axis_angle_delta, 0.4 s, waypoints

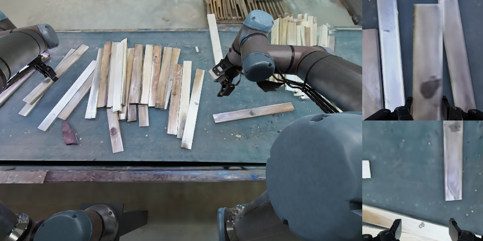R 528 -150 136, -2 21 -98, -100 -9 0, 72. L 626 633 85, 0 0 -100, 45 89 0, 45. Camera 71 -3 767, 43 1 -90, 1 -100 -1

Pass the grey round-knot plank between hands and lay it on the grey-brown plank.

right position: -0.3 1.8 0.8; rotation: 0.66 -0.46 -0.59 0.3; gripper: 7.2
left position: 0.0 0.0 0.0; rotation: -0.35 -0.11 -0.93 0.5; gripper: 0.5
